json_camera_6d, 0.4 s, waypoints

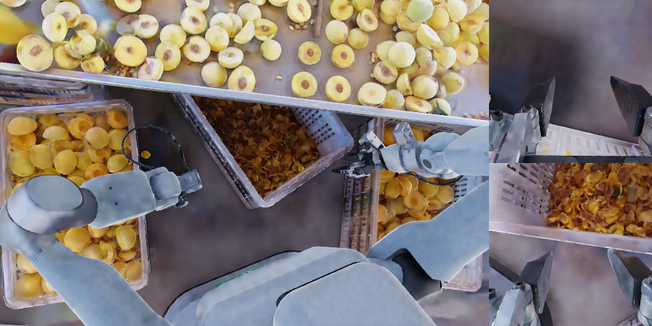R 271 6 1210, -67 10 74, 56 -58 59, 52. L -198 88 1312, 1 9 100, 37 93 -8, 51. Camera 1455, 16 -17 -97
{"right": {"position": [0.271, 0.006, 1.210], "rotation": [-0.488, -0.809, -0.327, 0.562, -0.578, 0.591], "gripper": 0.052}, "left": {"position": [-0.198, 0.088, 1.312], "rotation": [0.929, -0.369, 0.022, 0.369, 0.925, -0.085], "gripper": 0.051}}

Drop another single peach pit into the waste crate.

{"right": {"position": [0.271, 0.006, 1.210], "rotation": [-0.487, -0.809, -0.328, 0.562, -0.578, 0.592], "gripper": 0.052}, "left": {"position": [-0.283, 0.052, 1.366], "rotation": [0.937, 0.021, 0.348, 0.038, 0.986, -0.161], "gripper": 0.052}}
